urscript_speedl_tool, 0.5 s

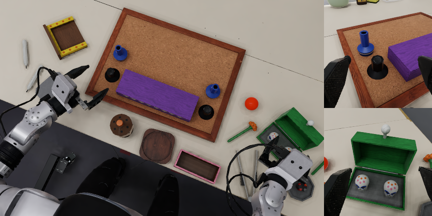R 327 753 66, 56 42 71, 79 -4 -61, 81. L -178 757 251, 72 22 66, 68 -2 -74, 80. Camera 849, 0 97 22, 100 0 0

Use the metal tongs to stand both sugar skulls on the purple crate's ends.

speedl(in_tool([-0.084, 0.003, -0.076, 0.42, -0.09, -0.19]), a=5) # right
rq_move(0) # right
speedl(in_tool([0.000, 0.000, 0.000, 0.00, 0.00, 0.00]), a=5) # left
rq_move(0) # left
